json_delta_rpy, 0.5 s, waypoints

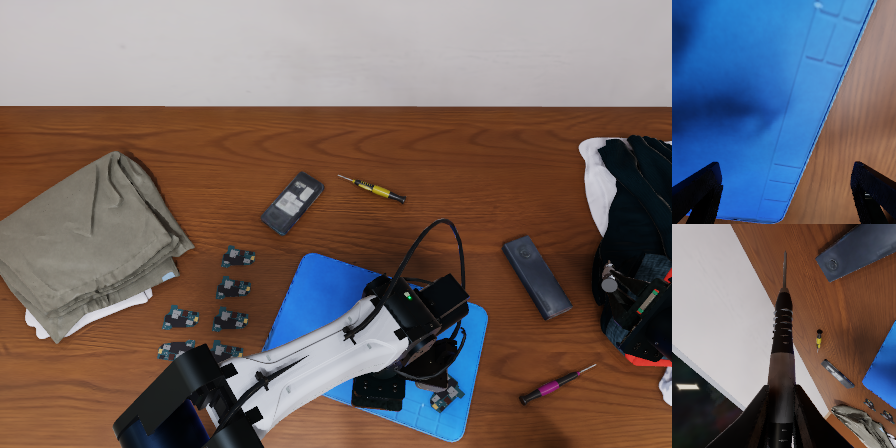R 271 -323 233, 82 22 -53, -57 42 -71, 15. L 184 -19 82, -3 5 -100, -100 8 3, 76. Camera 23 35 837, 48 1 -88, 1 -100 0

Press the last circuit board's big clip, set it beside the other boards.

{"right": {"position": {"x": 0.1, "y": 0.0, "z": 0.2}, "grip": 0.00}, "left": {"position": {"x": -15.2, "y": -117.9, "z": -33.9}, "rotation": {"roll": -1.7, "pitch": -1.0, "yaw": -32.3}, "grip": 0.80}}
